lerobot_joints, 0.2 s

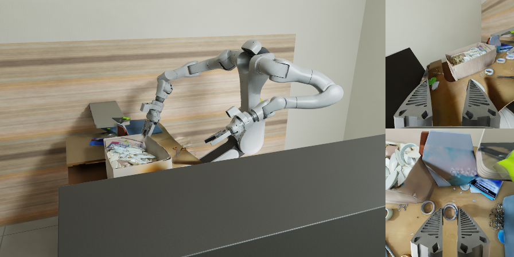R joints -36 -65 -58 -106 107 -54 -40, 575 -246 61, 44 11 -89, 26 -97 1, 47. L joints 162 26 -16 -166 -10 28 14, 352 260 194, 91 -1 -42, -15 -95 -29, 118. Camera 955 1686 830, -32 -88 -34, -94 34 0
{"right_j1.pos": -35.8, "right_j2.pos": -65.2, "right_j3.pos": -58.0, "right_j4.pos": -106.4, "right_j5.pos": 107.0, "right_j6.pos": -54.2, "right_j7.pos": -39.7, "right_grip.pos": 39, "left_j1.pos": 161.6, "left_j2.pos": 25.7, "left_j3.pos": -15.7, "left_j4.pos": -166.3, "left_j5.pos": -10.3, "left_j6.pos": 27.8, "left_j7.pos": 14.0, "left_grip.pos": 99}

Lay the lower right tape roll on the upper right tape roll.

{"right_j1.pos": -36.4, "right_j2.pos": -64.8, "right_j3.pos": -58.4, "right_j4.pos": -105.9, "right_j5.pos": 105.9, "right_j6.pos": -53.7, "right_j7.pos": -38.8, "right_grip.pos": 36, "left_j1.pos": 161.6, "left_j2.pos": 25.7, "left_j3.pos": -15.7, "left_j4.pos": -166.3, "left_j5.pos": -10.3, "left_j6.pos": 27.8, "left_j7.pos": 14.0, "left_grip.pos": 99}
